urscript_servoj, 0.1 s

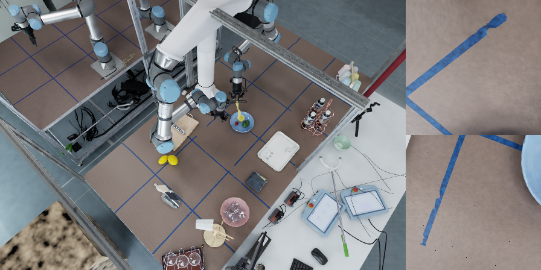R joints 25 -67 127 -107 105 323, 295 -187 186, 0 0 -100, 95 31 0, 59. L joints -6 -108 -116 -112 -73 -224, 262 87 111, 35 -30 -89, 64 77 -1, 26. Camera 901 -1022 1939, -31 33 -89, 74 68 0
servoj([0.4302, -1.1705, 2.2148, -1.8697, 1.8404, 5.6316]) # right
rq_move(83) # right
servoj([-0.1032, -1.8906, -2.0301, -1.9543, -1.2787, -3.9043]) # left
rq_move(179) # left

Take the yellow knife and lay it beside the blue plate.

servoj([0.4432, -1.1992, 2.2340, -1.8646, 1.8496, 5.6209]) # right
rq_move(82) # right
servoj([-0.1439, -1.8531, -2.0738, -1.7824, -1.2270, -4.2938]) # left
rq_move(255) # left
